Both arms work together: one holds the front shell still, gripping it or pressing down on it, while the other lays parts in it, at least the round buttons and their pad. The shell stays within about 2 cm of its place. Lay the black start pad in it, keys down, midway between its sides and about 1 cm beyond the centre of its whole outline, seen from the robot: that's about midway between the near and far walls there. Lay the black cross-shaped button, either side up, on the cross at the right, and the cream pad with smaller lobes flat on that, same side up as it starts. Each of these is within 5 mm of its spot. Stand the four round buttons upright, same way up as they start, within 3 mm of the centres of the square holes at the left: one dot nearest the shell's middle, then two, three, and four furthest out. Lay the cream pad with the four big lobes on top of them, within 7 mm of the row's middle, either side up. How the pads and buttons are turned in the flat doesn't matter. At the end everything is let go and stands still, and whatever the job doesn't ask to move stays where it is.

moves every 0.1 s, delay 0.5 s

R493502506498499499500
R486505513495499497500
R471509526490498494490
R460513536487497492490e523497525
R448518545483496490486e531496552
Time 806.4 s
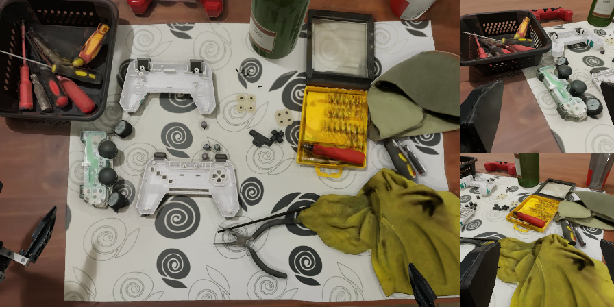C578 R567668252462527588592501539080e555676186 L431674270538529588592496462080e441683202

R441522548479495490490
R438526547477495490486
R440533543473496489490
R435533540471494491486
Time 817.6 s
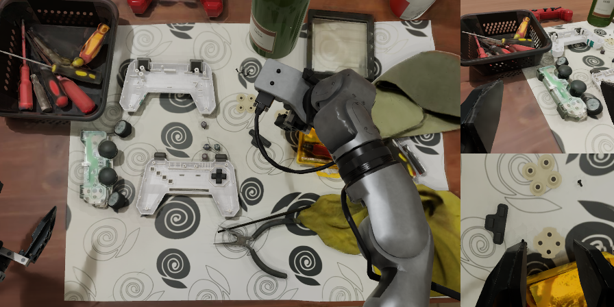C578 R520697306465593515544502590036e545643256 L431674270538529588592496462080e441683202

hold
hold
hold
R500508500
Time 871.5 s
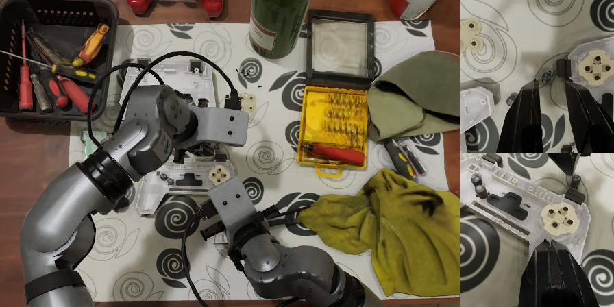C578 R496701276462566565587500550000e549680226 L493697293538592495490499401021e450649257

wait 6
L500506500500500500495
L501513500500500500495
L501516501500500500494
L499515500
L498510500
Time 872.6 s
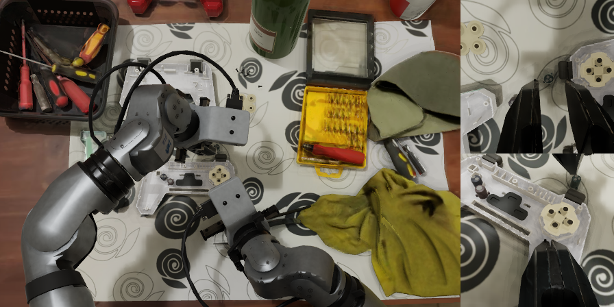C578 R496701276462566565587500550000e549680226 L494697293538592495490499401021e451649257

L497507499
L497506498
L497505498
L498505498
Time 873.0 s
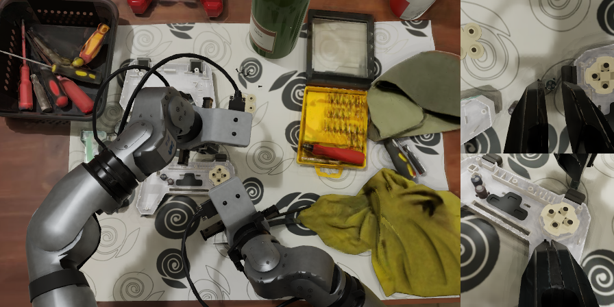C578 R496701276462566565587500550000e549680226 L495700294539592496489500401014e452650257

L498505498
L498504498
L499502499
hold
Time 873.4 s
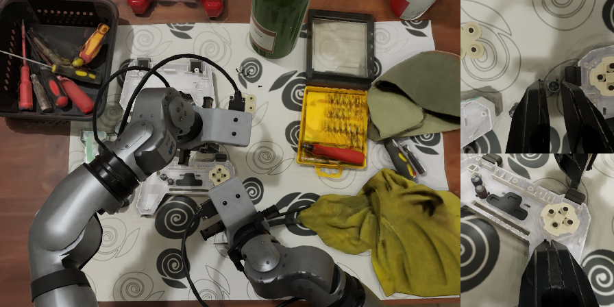C578 R496701276462566565587500550000e549680226 L495701294539592496490500401013e452651257

hold
hold
L500500500499500500494
L500500500499500500494
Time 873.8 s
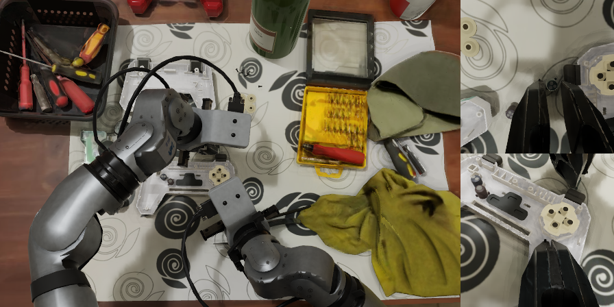C578 R496701276462566565587500550000e549680226 L495702294538592496490500401013e452651257

hold
hold
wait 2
L500492500
L500485500
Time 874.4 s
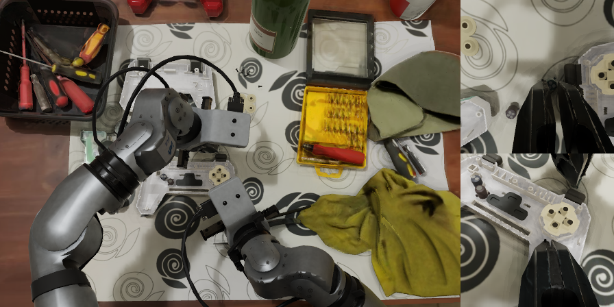C578 R496701276462566565587500550000e549680226 L495702294538592495490499401008e452651257

L488479494501505500500
L476476488501510499500
L462480481500516499500
L459485475500521498500
L459494475500522498500
L463499476500521498500
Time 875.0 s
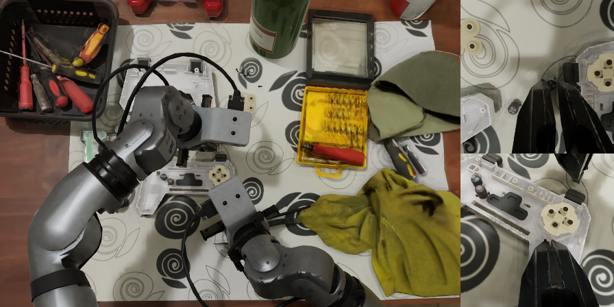C578 R496701276462566565587500550000e549680226 L494699294537593495489499401008e451650257

L480507486501514498500
L491513495501507498500
L499510500
L499504501
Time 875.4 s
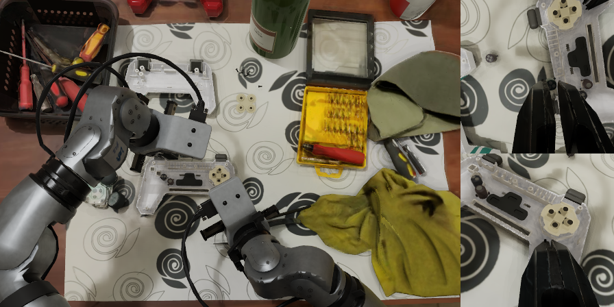C578 R496701276462566565587500550000e549680226 L478694288535593489473498404008e440646252

L500501500
hold
hold
L500505499
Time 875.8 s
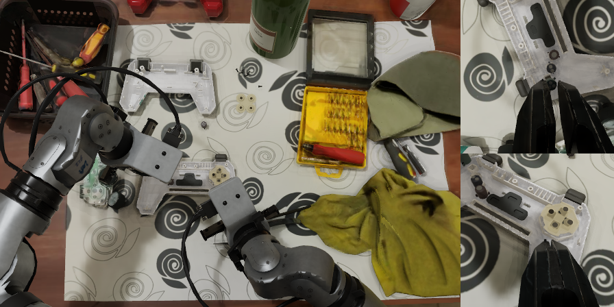C578 R496701276462566565587500550000e549680226 L471697283534592483459498409008e434647248

L501509498
L501510499
L501509499
L500506500
L500503500
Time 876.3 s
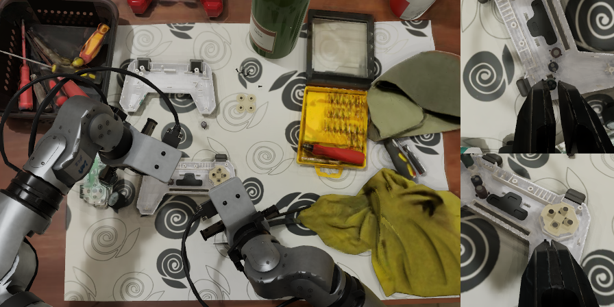C578 R496701276462566565587500550000e549680226 L471697283535592483458499409008e434647248

hold
hold
hold
L500501499500500500506
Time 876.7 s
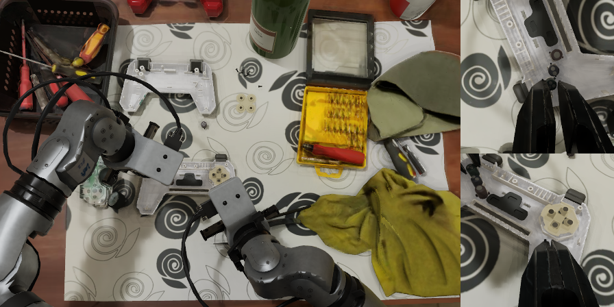C578 R496701276462566565587500550000e549680226 L471700283535592483458499409008e435649248

L500501499500500500507
hold
hold
hold
hold
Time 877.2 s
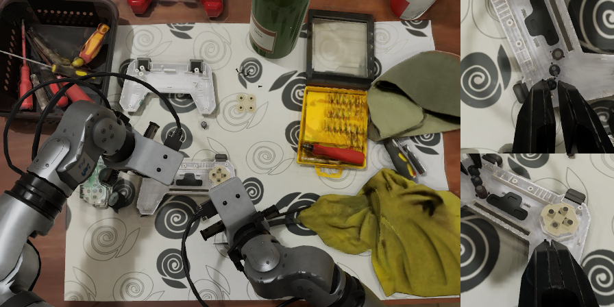C578 R496701276462566565587500550000e549680226 L471701283535592483459499409008e435649248

L499494500
L499489500
L506482508500491500500
L514478515501483499500
L522482524501473499500
L527487529500467499500
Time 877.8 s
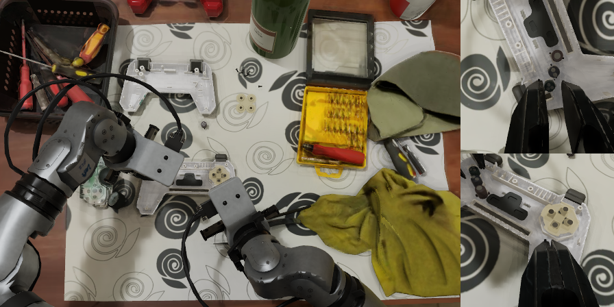C578 R496701276462566565587500550000e549680226 L471701282535592483458499409014e435649248

L528490533500462499505
L525491534500460499505
L522493533500461500500
L520494532500463500500
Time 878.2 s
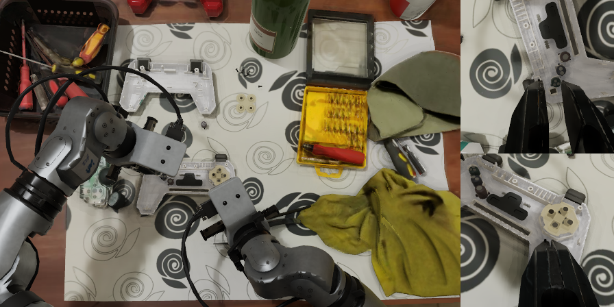C578 R496701276462566565587500550000e549680226 L473696285535593488470499404014e436647249

L511504522500474500500
L503514513501484500500
L499511507501494500500
L501503504
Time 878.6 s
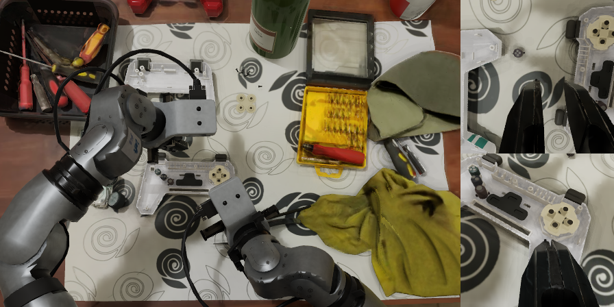C578 R496701276462566565587500550000e549680226 L483694294538593502507499400019e443647254

L501498503
L502497502
L503496502
L503497502
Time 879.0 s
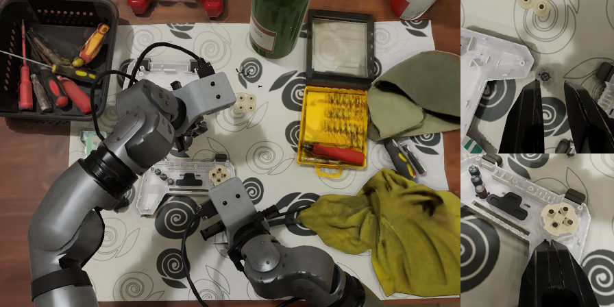C578 R496701276462566565587500550000e549680226 L488697302535593513540498408019e452649258

L502497502
L501497502
L500498501
hold
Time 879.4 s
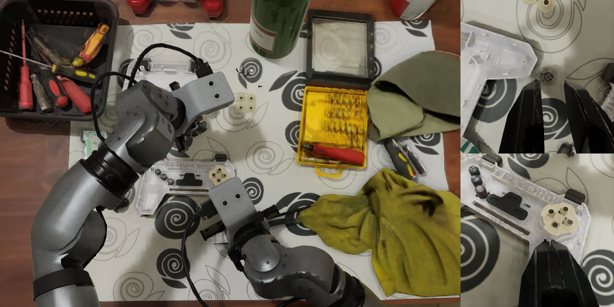C578 R496701276462566565587500550000e549680226 L488698302535593514541498409019e453649258

hold
hold
L500501500500494500500
L500502501501489500500
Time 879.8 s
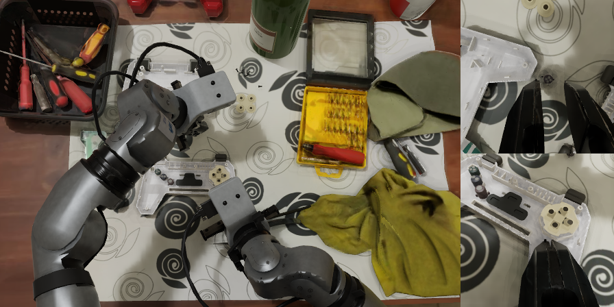C578 R496701276462566565587500550000e549680226 L489698303535593514540499409019e453649258

L501505499500481499495
L501509497498477499495
L500512497498483499500
L499515498499491500500
L498511499
L500506499
